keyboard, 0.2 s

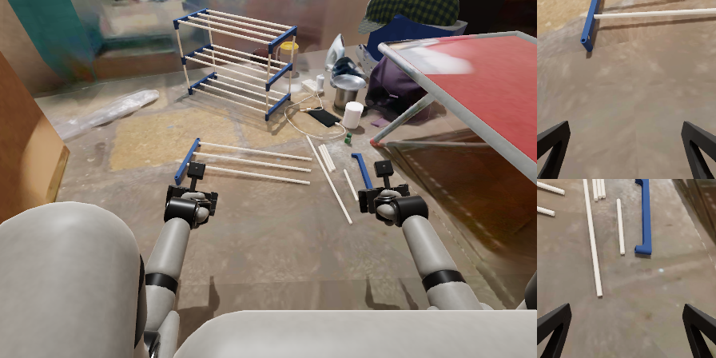R 339 618 527, 13 66 74, 98 -20 1, 89. L -221 620 520, -15 66 74, 97 24 -2, 89. Base. Camera 856, 0 72 69, 100 -1 0

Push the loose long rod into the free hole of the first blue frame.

B 1 0 0.0
